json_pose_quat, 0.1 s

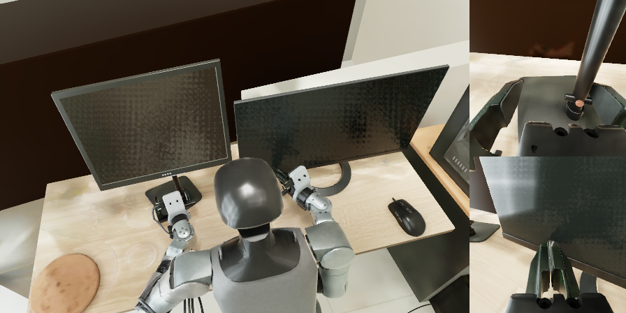R 314 -123 99, 87 48 -5, 48 -88 -1, 0. L 335 211 56, 97 21 -15, 21 -98 -4, 82. Camera -247 53 927, 62 -6 -78, -17 -98 -7
{"right": {"position": [0.314, -0.123, 0.099], "rotation": [0.174, -0.704, -0.179, -0.665], "gripper": 0.000}, "left": {"position": [0.335, 0.211, 0.056], "rotation": [0.081, -0.755, -0.068, -0.647], "gripper": 0.082}}

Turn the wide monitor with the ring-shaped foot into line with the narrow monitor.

{"left": {"position": [0.330, 0.193, 0.048], "rotation": [0.056, -0.770, -0.065, -0.633]}}
